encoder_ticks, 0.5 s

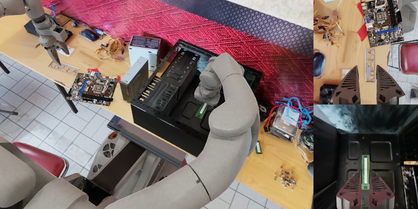R joints 12 -29 -122 -61 149 -47 -37, 637 -203 41, 21 0 -98, 0 -100 0, 28. L joints -18 63 133 -52 -27 -9 -69, 511 553 68, 2 -6 -100, -98 -18 -1, 70. Camera 51 -282 957, 45 26 -86, 50 -86 0
2186,1714,657,1352,3748,1511,1631,28,1848,2762,3567,1455,1743,1951,1268,70

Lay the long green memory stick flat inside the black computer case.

2171,1722,655,1362,3737,1521,1642,24,1846,2758,3575,1460,1736,1947,1271,72
